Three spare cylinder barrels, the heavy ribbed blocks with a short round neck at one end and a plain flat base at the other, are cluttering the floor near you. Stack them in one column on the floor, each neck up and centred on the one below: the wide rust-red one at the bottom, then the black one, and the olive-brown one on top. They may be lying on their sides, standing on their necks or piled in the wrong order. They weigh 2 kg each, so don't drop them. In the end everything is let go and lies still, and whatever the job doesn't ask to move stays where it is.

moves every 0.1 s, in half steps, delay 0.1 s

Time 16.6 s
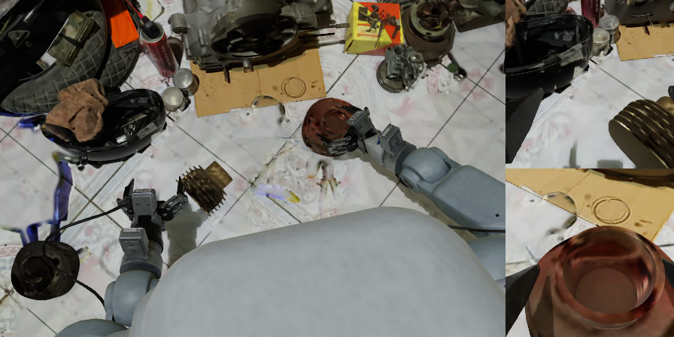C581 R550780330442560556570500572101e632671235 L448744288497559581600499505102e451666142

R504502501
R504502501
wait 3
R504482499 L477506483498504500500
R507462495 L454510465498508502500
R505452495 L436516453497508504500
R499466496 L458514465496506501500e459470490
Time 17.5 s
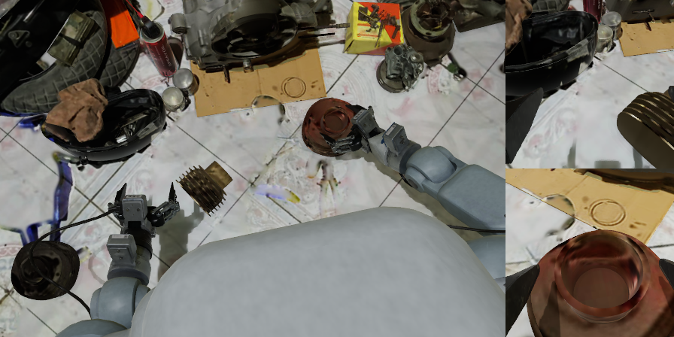C581 R552775329443560556570499572101e635667235 L441745283500559581600499500102e446663140

R508466491500502502500 L455514467496506501500e459470492
R521460488 L450512462498508502500
R525454488 L438520453495508503500
R514466492502502500500 L457516467496506501500
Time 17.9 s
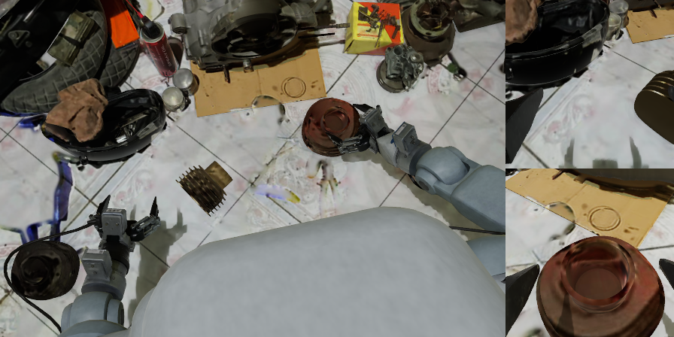C581 R555769328443561556570500571101e639661234 L433747277504560580600500495102e439657138

R527470489500504500500 L455514467496506501500
R542468482500506502500 L449512460498508502500
R556464484500506500500 L436518453495510503500
R533476486 L458516465496506501500
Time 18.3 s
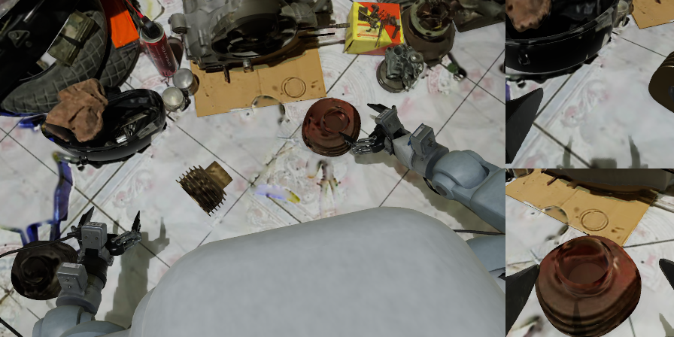C581 R563762326445560558573500569101e643651234 L424750270508562578599500490102e433652137

R535474486500504500500 L455514467498504502500
R546468484500506502500e518442501 L451514460498508502500
R555468480500506500500e519432508 L434518453495508503500
R533476486 L454512467496506501500
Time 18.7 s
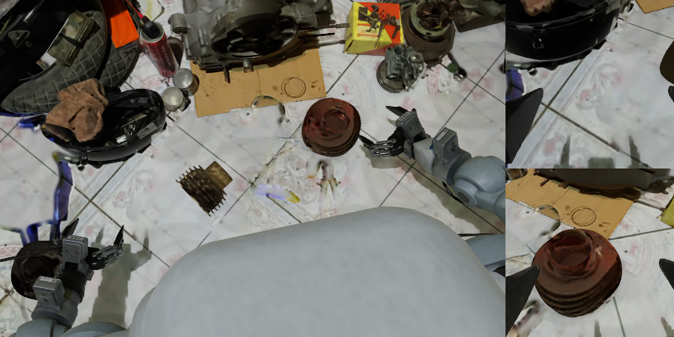C581 R574756323448560561576500565101e648638236 L413752262513563577599501483102e428647138

R534478484498504500500 L455514467496506501500
R546468482500506500500 L450512462496508501500
R555466480500506500500 L436518451496508501500
R534480482 L455512467498506502500
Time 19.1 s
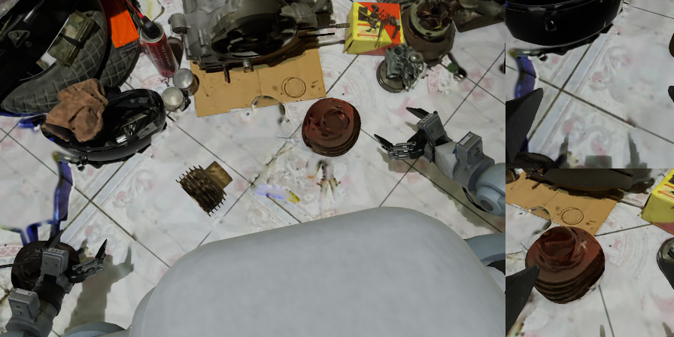C581 R583750320451560563579500562101e649625243 L404754255517564575597500477102e423645139

R534480482498502500500 L452514464496504501500
R546470482498506500500 L451512460496508501500
R556470476498506498500 L434518453495508503500
R533484478 L455514467
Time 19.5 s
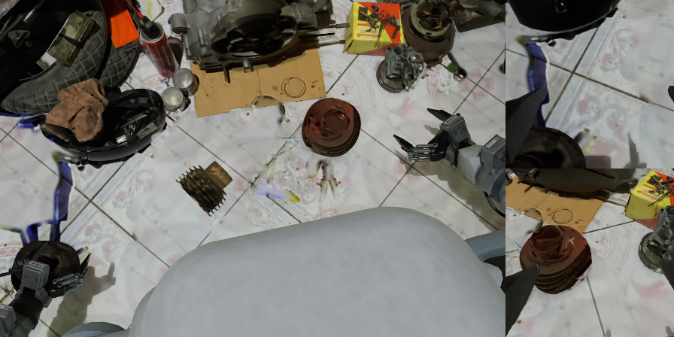C581 R591744318453560564580500559101e648613253 L396756249520566573596501473102e419643141

R535484478496502499500 L453512468498504502500
R547472481498506502500 L450512464498508500500
R556470476498506500500e503462474 L433516456496508501500
R538480485 L451512468496506501500
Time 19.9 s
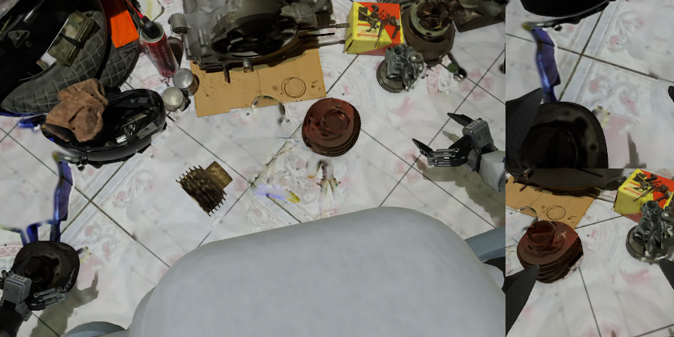C581 R602739313455562565582500557101e645603259 L385759240524567570594500467102e413643144

R536476493502506500500 L453510468497506504500
R547468487500506500500 L448512463498508502500
R554466486500506500500 L439516456496506501500
R538474491 L453512468
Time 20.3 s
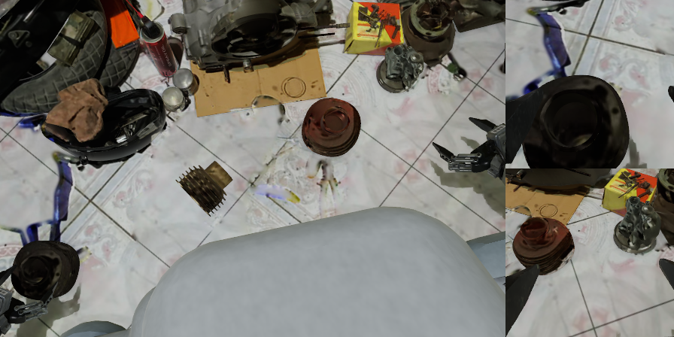C581 R611733310458562566584500554101e646598253 L376761234527569567592500462102e409644148

R517488497 L463510472498504502500
R504496503 L468508475498506500500
L465508479
L473508483498502502500e500520510
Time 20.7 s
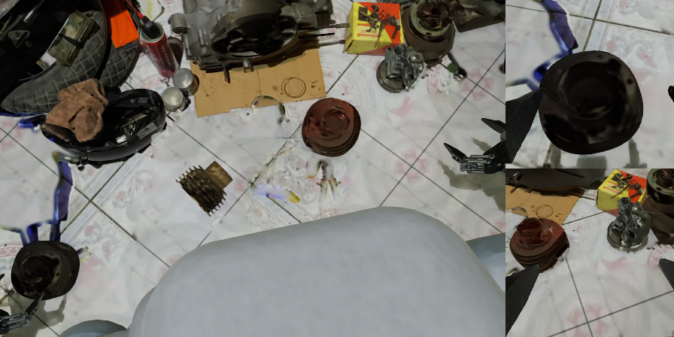C581 R613732310458562567585500553101e647596249 L369763229529570566591500459102e406646152

Re503502482 L480506486e502520509
Re504504478 L481502492500502500500
L486504489
L483502491
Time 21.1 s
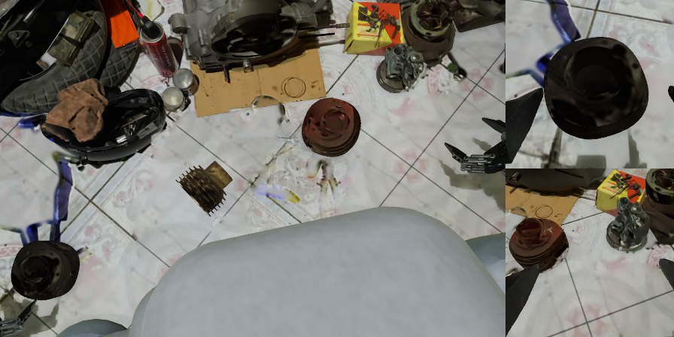C581 R613732310458561567585500553101e647596247 L366764226530570564591500458102e405649153

L487502491500502500500
L487502491e505518507
L489502496e510520502
Re503502486 L492502498
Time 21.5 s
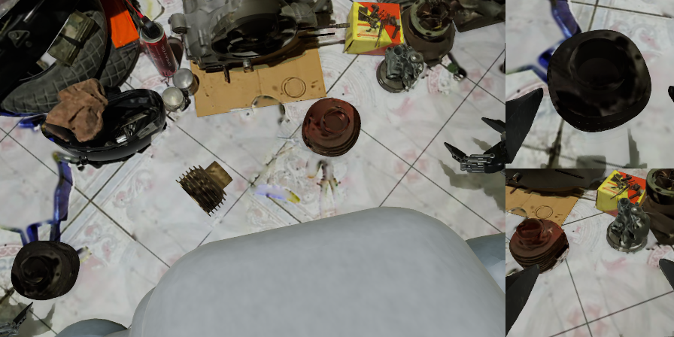C581 R613732310458561567585500553101e647596246 L364764224531570564590500456102e405651155

Re503502486
hold
hold
hold
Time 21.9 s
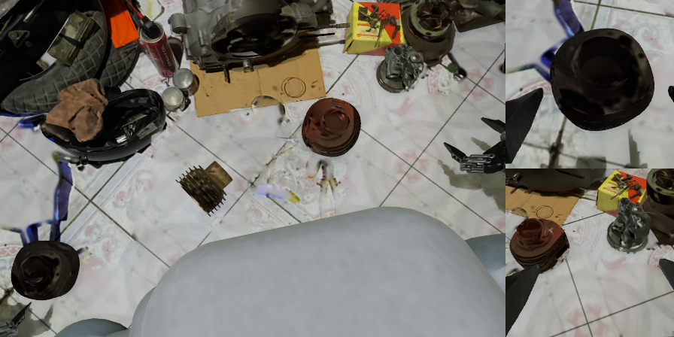C581 R613732310458561567585500553101e648597245 L363764225531570564590500456102e405653156

hold
L510520520500508502500
L519542538500516502500
L513532539502514500500
L510530532500510500500
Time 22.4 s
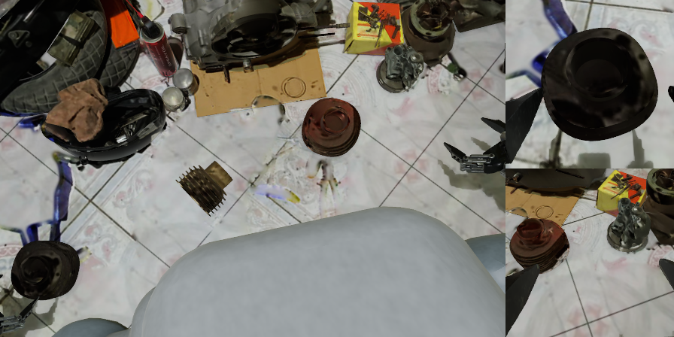C581 R613732310458561567585500553101e648597245 L366769229535570562587501451102e404656159

L513534529498508500500
L509522526500506500500e504532523
L506518520502502500492e509528516
L508520520502498500492
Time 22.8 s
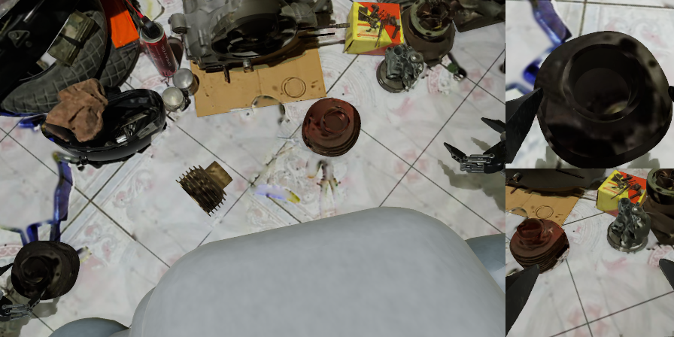C581 R613732310458561567585500553101e648597245 L369775234538571560584500446100e403662165

L509518516500500500494
L504508509
hold
L500502498500500500460
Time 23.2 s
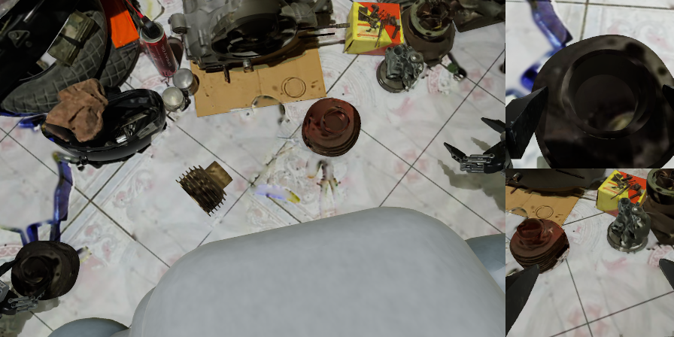C581 R613732310458561567585500553101e648597245 L370777236538570560584500446094e404664166

L500502500500500500460
L500502498500500500460
L496502497498498500460
L498502498498498500460
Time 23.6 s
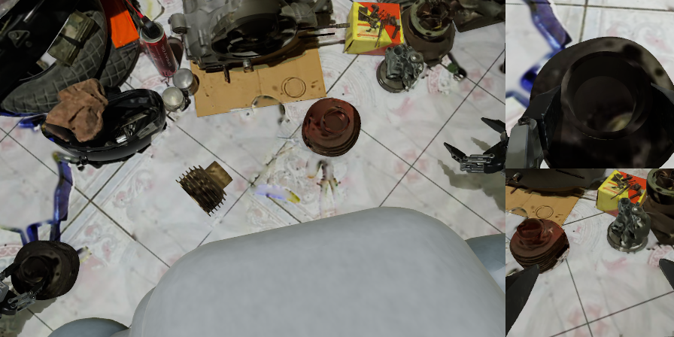C581 R613732310458561567585500553101e648597245 L370777236539570560584501445069e404664166

L498502498498498500460
L493494503500498502490
L490486508504498503490
L487478514
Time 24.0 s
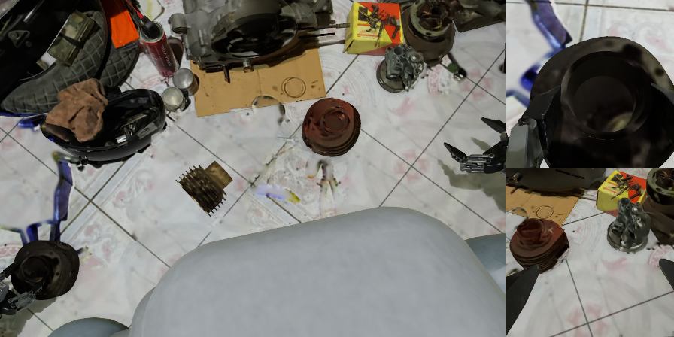C581 R613732310458561567585500553101e648597245 L370777236538571560584500446069e404664165

L486472522508500502490
L487474526508500502490e504504501
L484476528507500503490e504504501
L486480528507500503490
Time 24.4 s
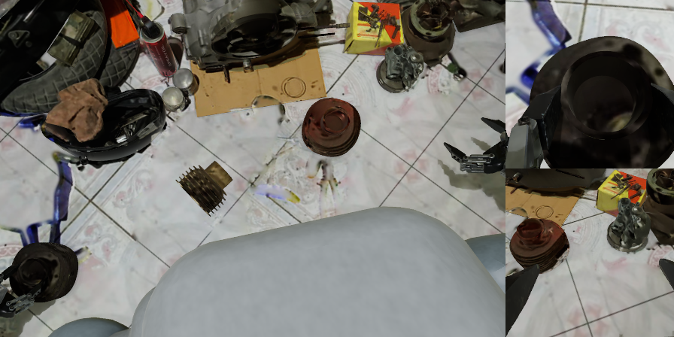C581 R613732310458561567585500553101e648597245 L369776235538571560584500446069e405664165

L491480527508500502490
L491482525508500502490
L490482522508500502490
L490482522508500502490
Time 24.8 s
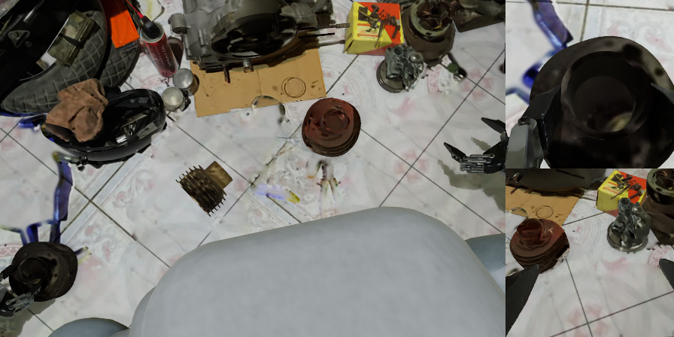C581 R613732310458561567585500553101e648597245 L369776236538571560584500446069e405664165

L490482522506500501490
L489480524506500501490
L489480524508498502490
L489480524507500503490
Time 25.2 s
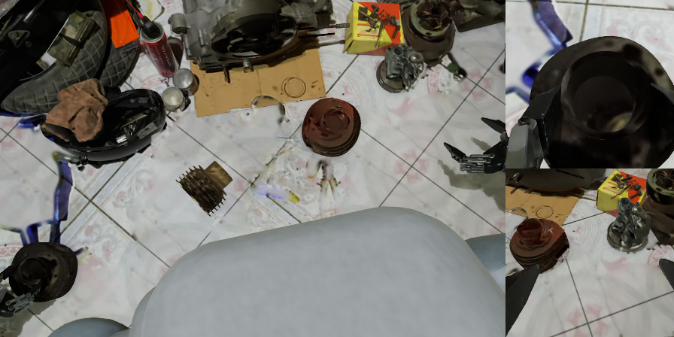C581 R613732310458561567585500553101e648597245 L369776235538571560584500446069e405665165

L489480524507500503490
L491482525506500501490
L490482522506500501490
L490482522508500502490
